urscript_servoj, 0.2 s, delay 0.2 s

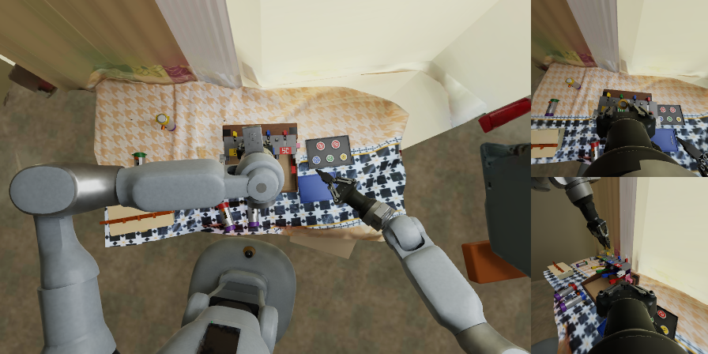R joints 19 21 -94 96 72 19 -25, 505 -177 184, 49 80 -34, 85 -53 -1, 0. L joints -29 -68 70 -95 -161 -6 -85, 545 28 249, 43 15 -89, 31 -95 -1, 30. Camera 364 -40 1082, 10 2 -99, 18 -98 0
servoj([0.3318, 0.3692, -1.6441, 1.6772, 1.2527, 0.3387, -0.4284]) # right
rq_move(255) # right
servoj([-0.5141, -1.1896, 1.2202, -1.6602, -2.8032, -0.1033, -1.4817]) # left
rq_move(180) # left

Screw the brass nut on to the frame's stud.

servoj([0.3355, 0.3669, -1.6416, 1.6801, 1.2505, 0.3405, -0.4277]) # right
servoj([-0.4783, -1.2273, 1.2427, -1.5884, -2.7711, -0.0633, -1.4251]) # left
rq_move(255) # left
